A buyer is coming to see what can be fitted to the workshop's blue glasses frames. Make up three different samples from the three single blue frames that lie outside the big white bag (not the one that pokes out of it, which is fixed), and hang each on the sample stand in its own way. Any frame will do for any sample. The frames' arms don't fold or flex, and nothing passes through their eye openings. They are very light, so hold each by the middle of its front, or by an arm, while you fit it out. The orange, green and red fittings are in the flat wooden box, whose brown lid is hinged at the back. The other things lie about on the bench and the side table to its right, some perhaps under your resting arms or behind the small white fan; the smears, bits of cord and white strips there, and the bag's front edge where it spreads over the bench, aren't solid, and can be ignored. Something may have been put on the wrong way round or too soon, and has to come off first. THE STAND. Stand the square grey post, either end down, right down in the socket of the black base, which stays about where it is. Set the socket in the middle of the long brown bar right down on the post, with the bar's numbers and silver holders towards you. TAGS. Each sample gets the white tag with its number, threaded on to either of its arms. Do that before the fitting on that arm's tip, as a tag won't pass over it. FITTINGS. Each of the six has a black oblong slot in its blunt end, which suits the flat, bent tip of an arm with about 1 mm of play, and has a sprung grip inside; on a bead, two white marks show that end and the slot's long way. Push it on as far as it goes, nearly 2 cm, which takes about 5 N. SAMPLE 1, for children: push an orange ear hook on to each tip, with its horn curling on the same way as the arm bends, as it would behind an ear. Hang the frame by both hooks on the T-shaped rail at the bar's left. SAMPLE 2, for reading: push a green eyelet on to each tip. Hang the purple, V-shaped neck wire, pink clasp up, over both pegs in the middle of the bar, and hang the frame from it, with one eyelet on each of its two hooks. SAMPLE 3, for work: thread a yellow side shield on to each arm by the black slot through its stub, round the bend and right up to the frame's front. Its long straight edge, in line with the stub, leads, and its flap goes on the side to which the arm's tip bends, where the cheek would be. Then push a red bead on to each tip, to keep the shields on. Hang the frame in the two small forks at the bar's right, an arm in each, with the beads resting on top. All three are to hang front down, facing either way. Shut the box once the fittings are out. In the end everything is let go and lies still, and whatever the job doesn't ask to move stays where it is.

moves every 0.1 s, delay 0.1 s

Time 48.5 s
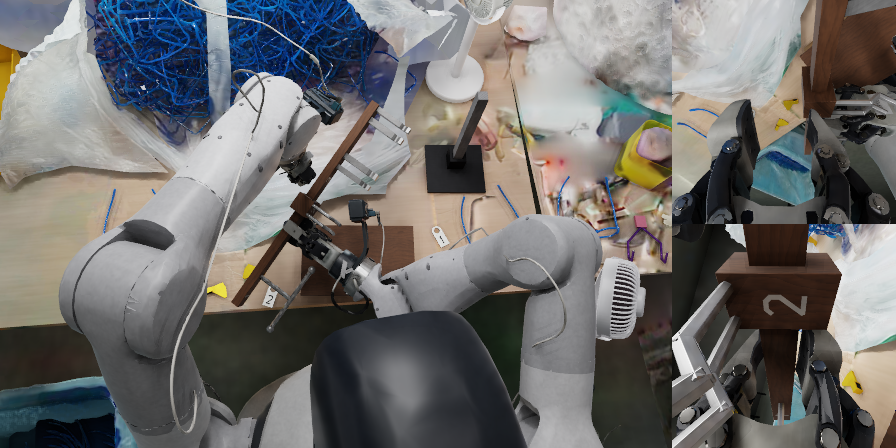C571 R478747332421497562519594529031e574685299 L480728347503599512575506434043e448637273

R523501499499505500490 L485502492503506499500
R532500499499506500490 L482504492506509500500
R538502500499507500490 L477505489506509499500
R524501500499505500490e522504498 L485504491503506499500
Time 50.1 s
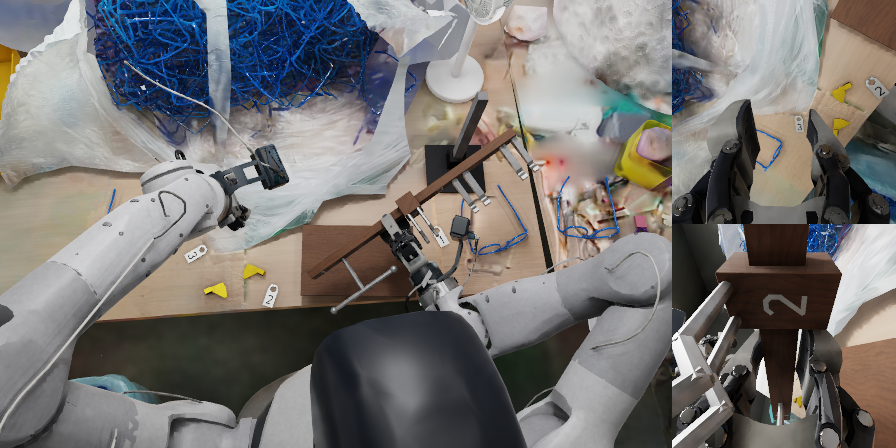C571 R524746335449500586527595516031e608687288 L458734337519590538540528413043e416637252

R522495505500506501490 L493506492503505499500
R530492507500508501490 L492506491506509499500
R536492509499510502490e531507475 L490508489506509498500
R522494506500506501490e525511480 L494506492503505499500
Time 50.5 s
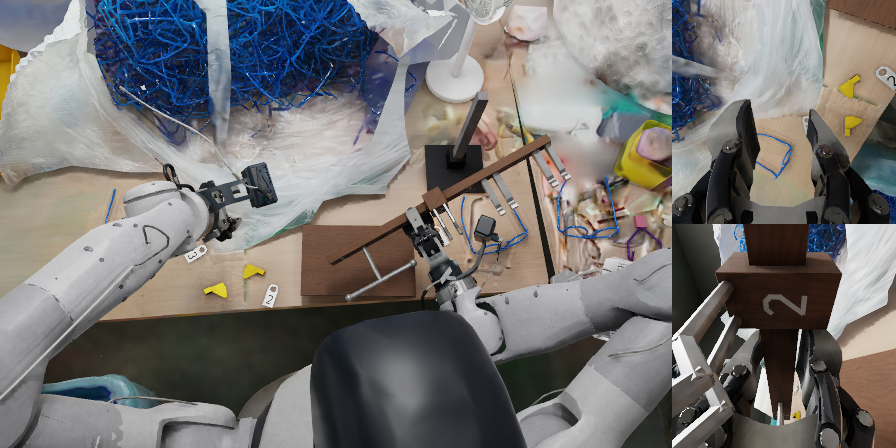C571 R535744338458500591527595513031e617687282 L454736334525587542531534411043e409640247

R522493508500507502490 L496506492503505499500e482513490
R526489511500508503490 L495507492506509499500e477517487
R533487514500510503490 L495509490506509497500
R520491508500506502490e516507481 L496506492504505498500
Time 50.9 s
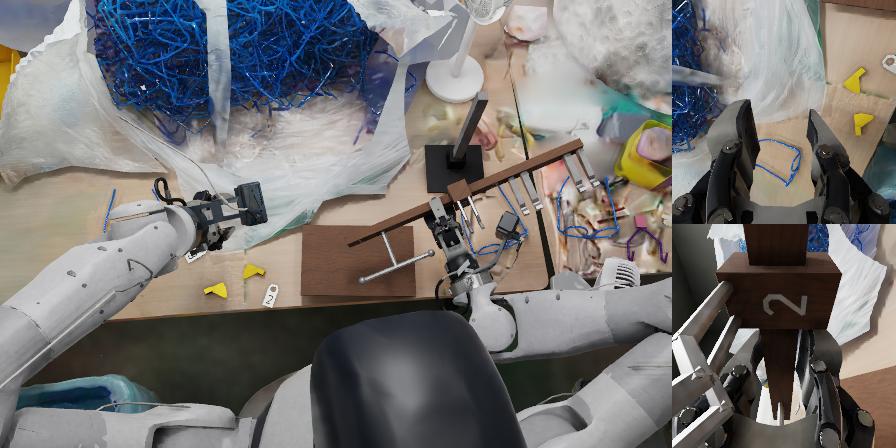C571 R546741342469499595525596509031e625689275 L452738332531583546521541411043e401646242

R517489510500506502490e515508482 L497506492504505499500
R522484516500507504490 L497507491506508499500
R526480520500509504490 L496509489506509498500
R517485514501506503490 L497506493503505499500
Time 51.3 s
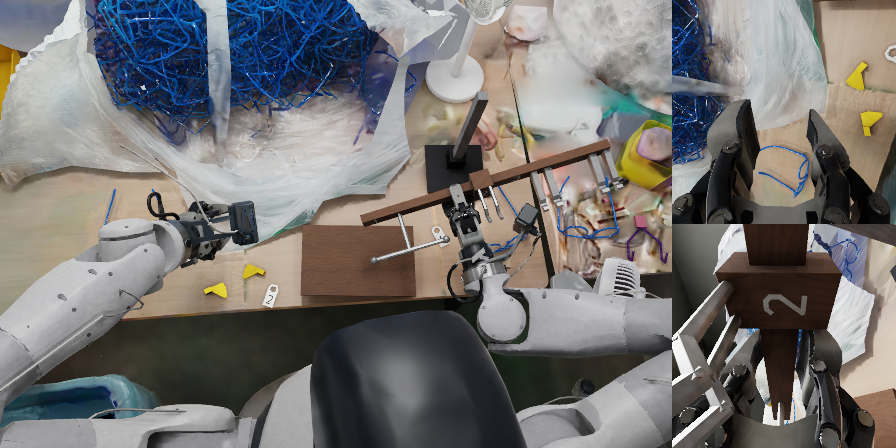C571 R555737347479500598523597504031e630690268 L450741329538579549512548413044e396650238

R510482516501504503490 L498506493503505499500
R513479522500506505490 L499507492506509499500
R515472527502507505490 L499511489506509498500
R508481516502504503490 L499507493504505498500
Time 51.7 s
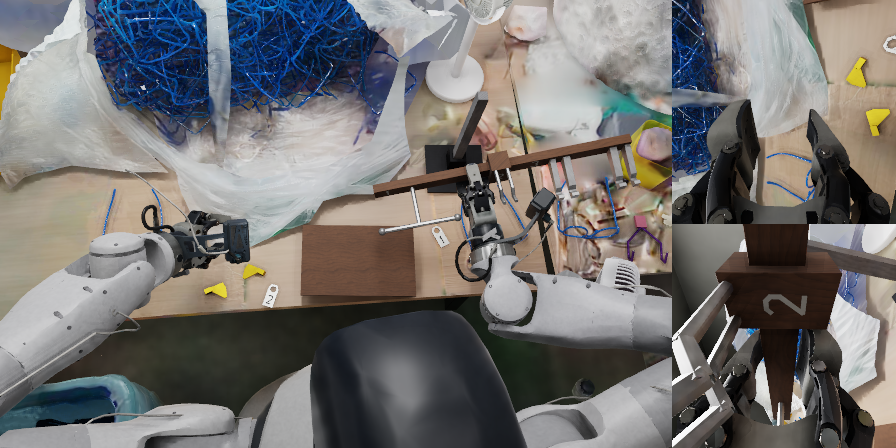C571 R561731355488501599517598501031e631689266 L449744326544575550503555416044e394653235

R503481517501503503490e499499501 L500507492503505499500
R502479524499504505490e496497505 L501508491506509499500
R502472529501504506490 L502511489506510498500
R499480518501502503490 L500508493503505499500
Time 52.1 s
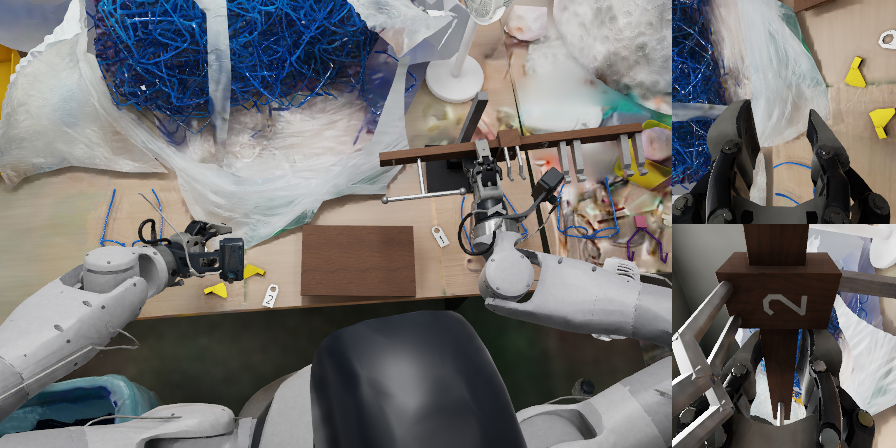C571 R564725362493501600512599500031e630688267 L450746324550570550496560420044e393655233

R496481518500502503490 L501507494504505499500
R492479523500503504490 L503508492506508499500
R490472528501503505490 L503512489506509498500
R493482517500501503490 L501509493503505499500
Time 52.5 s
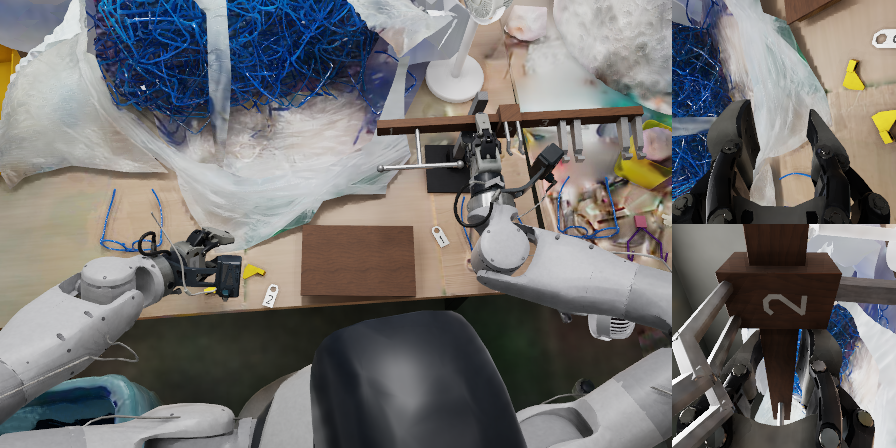C571 R562716372498502600506600498031e626684271 L451749321558564550487568428044e391657233

R490483518501501502490 L502510492503505499500
R486484524500502503490 L505511490506509499500
R483480525500501503490 L506514488505509498500
R490492525 L508516487507511498500
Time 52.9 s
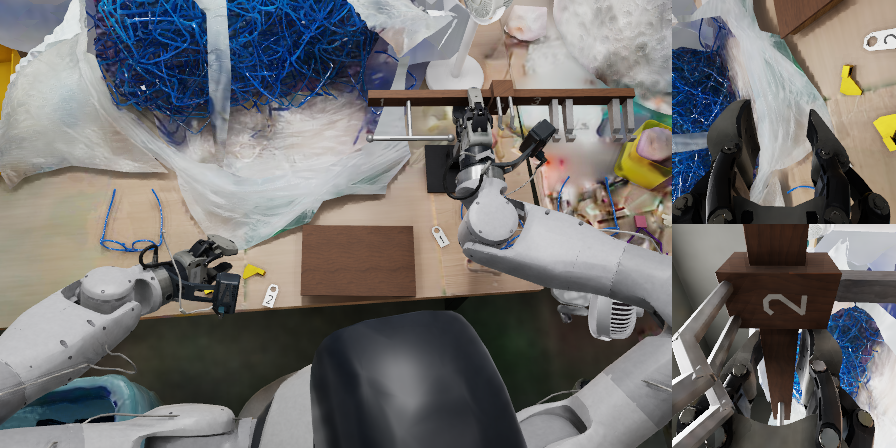C571 R558710381501503600502600497031e620682277 L452753318564560548480574435044e389661235

R497503526 L511518485509514498500
R501507516 L513520483509514498500
R501502505 L515520484509514497500
L518520483509514497500
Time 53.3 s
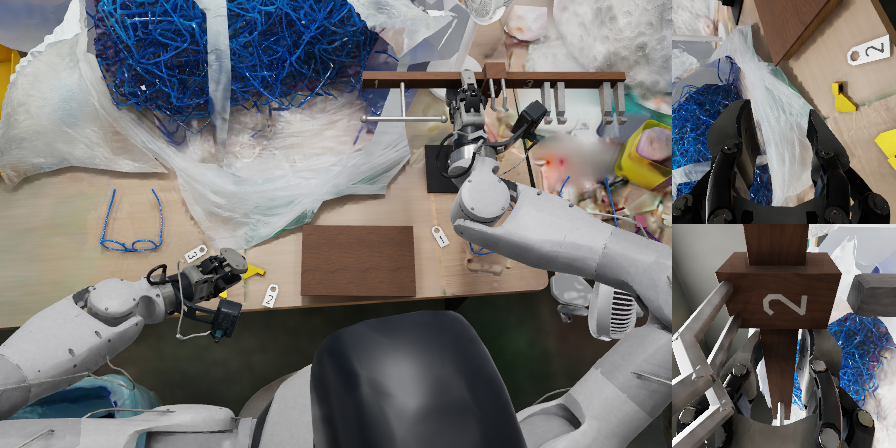C571 R556711388501503600501600497031e616682281 L457759312575551542470583453044e385669238

L520520484509514497500
R499498500 L523520485509514497500
R499498500 L522518488508512498500
L516511491506508498500
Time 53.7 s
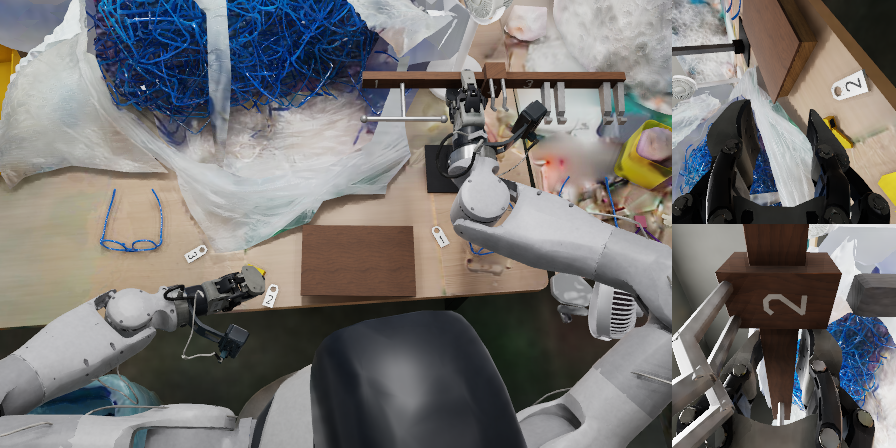C571 R556711388501503600501600497031e616682281 L464767306583545533464588470044e381682239

L514508493504506498500
L514508494503505499500
L513507495503504499500
L510506495503504499500
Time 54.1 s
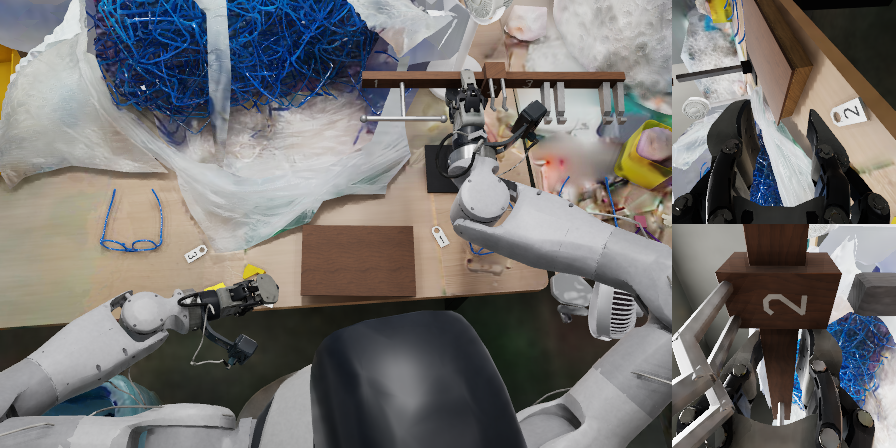C571 R556710388501503600501600497031e616682281 L471771303587541527463591482044e379694239

L508505496502503499500
L506504497
L505504496501502500500
L505504496
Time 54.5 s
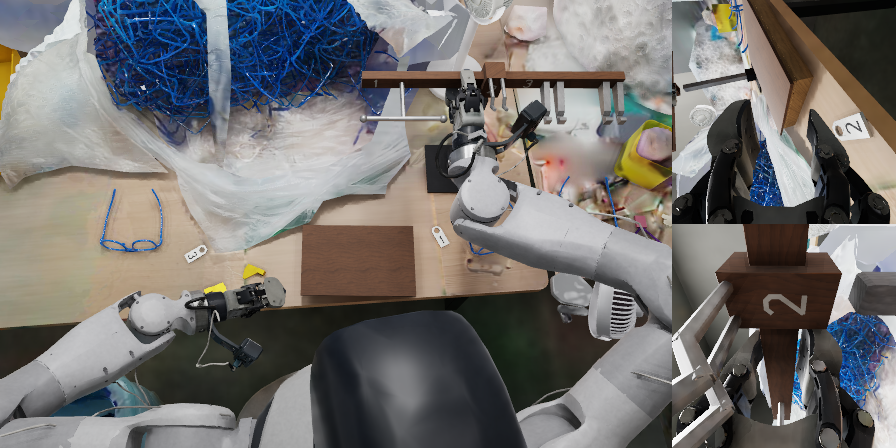C571 R556710388501503600501600497031e616682281 L474773302589539525463592486044e379699239

L506503497501502500500
L506503497501503500500
L504502498
hold
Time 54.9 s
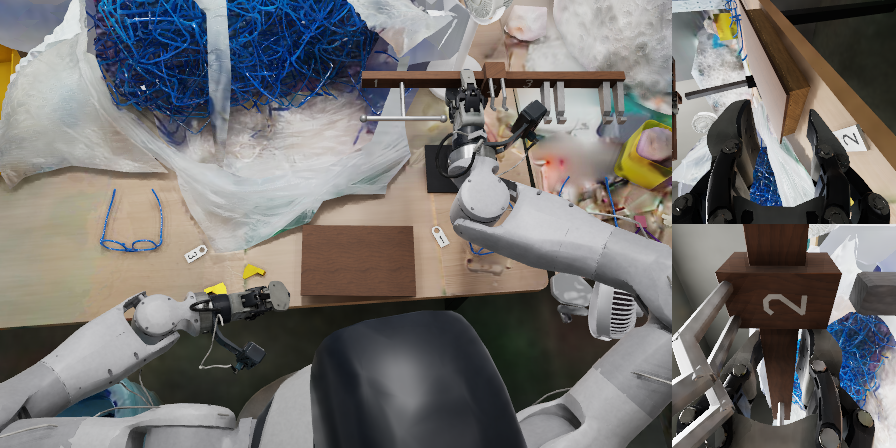C571 R556710388501503600501600497031e616682281 L476774301589539522463592488044e379702238

hold
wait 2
R499505500
R499510500
R499513500
